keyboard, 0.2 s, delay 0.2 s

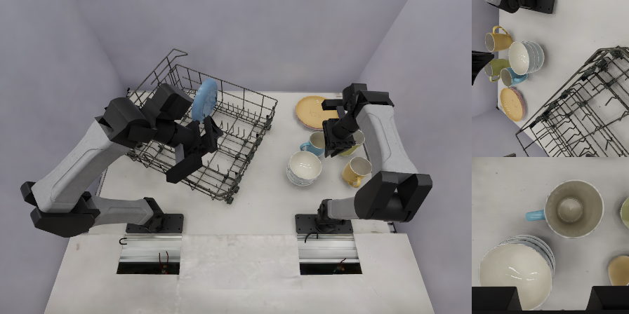R 319 674 385, -11 98 15, 99 9 10, 19. L -72 529 354, 62 77 11, -75 63 -18, 74. Camera 855, 0 87 49, 100 0 0

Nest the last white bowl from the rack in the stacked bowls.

R> x1
